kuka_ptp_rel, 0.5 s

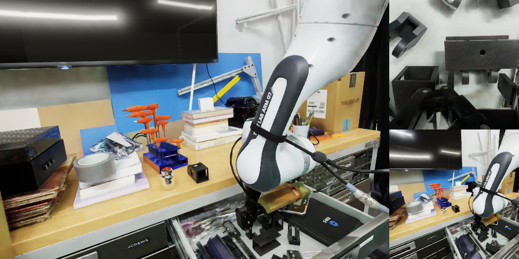R joints 6 26 0 -137 0 164 3, 488 53 213, 0 0 -100, -5 100 0, 56. Camera 98 374 652, 91 -34 -23, -36 -93 -7

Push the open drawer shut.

PTP_REL {A1 -1.08, A2 -11.92, A3 -0.74, A4 -6.60, A5 0.44, A6 -5.32, A7 -2.25}
GRIP(55.3)
